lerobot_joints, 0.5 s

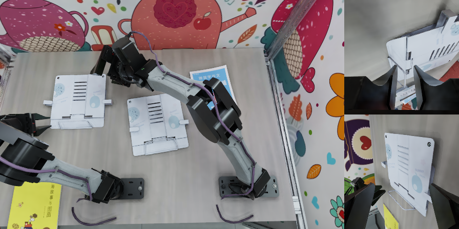R joints 46 135 106 -4 -13 63, 392 276 114, 41 75 -53, 4 -59 -80, 87. L joints 63 111 75 -48 27 -27, 234 492 57, 44 -12 -89, 90 1 44, 26. Camera -23 28 810, 35 0 -94, -2 -100 -1
{"right_j1.pos": 46.1, "right_j2.pos": 134.6, "right_j3.pos": 106.1, "right_j4.pos": -4.4, "right_j5.pos": -12.9, "right_j6.pos": 63.0, "right_grip.pos": 100, "left_j1.pos": 63.2, "left_j2.pos": 111.1, "left_j3.pos": 75.0, "left_j4.pos": -48.0, "left_j5.pos": 26.6, "left_j6.pos": -27.3, "left_grip.pos": 30}

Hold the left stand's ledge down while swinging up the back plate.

{"right_j1.pos": 46.6, "right_j2.pos": 136.0, "right_j3.pos": 106.0, "right_j4.pos": -0.7, "right_j5.pos": -14.0, "right_j6.pos": 64.9, "right_grip.pos": 100, "left_j1.pos": 63.2, "left_j2.pos": 111.2, "left_j3.pos": 75.0, "left_j4.pos": -48.0, "left_j5.pos": 26.6, "left_j6.pos": -27.4, "left_grip.pos": 30}
